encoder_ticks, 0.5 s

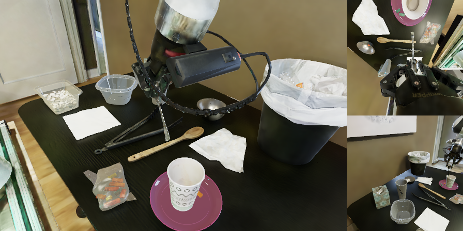R joints -23 -6 -8 -144 29 121 -136, 385 -131 273, 5 47 -88, -100 8 -2, 36. Camera 119 -489 498, 56 61 -56, 76 -65 5
1781,1976,1953,415,2373,3430,501,36

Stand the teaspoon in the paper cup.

1733,2078,1900,524,2368,3348,419,0
